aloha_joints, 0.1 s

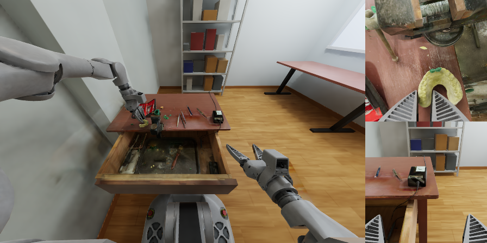R joints -127 3 8 -163 5 -17 5, 346 -261 79, 93 -1 -36, -1 -100 0, 119. L joints -55 37 136 -50 -40 -12 -72, 605 311 31, -3 -16 -99, -98 21 -1, 19. Base. Camera 54 24 513, 74 0 -67, 0 -100 -1
[-0.954, 0.645, 2.368, -0.880, -0.701, -0.202, -1.259, 0.16, -2.213, 0.060, 0.133, -2.841, 0.082, -0.300, 0.090, 0.99, 0.000, 0.000, 0.000]

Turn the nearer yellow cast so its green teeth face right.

[-0.951, 0.645, 2.369, -0.879, -0.701, -0.202, -1.253, 0.06, -2.213, 0.060, 0.133, -2.841, 0.082, -0.300, 0.090, 0.99, 0.000, 0.000, 0.000]
